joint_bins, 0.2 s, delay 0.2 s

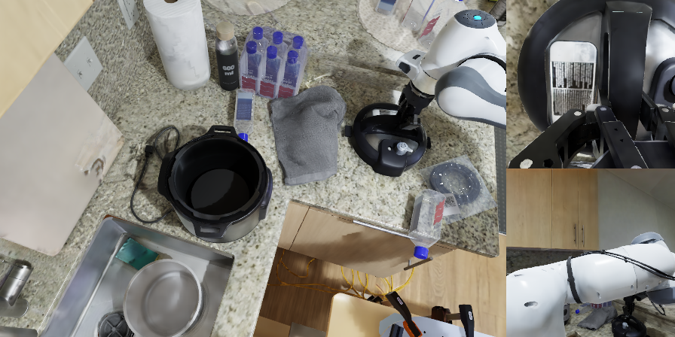R joints -34 78 72 -92 -76 108 -44, 219 -635 247, 1 0 -100, -15 99 0, 30. Camera 485 -5 1014, 11 -44 -89, -96 -27 1

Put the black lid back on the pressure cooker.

125 119 137 127 137 119 127 0
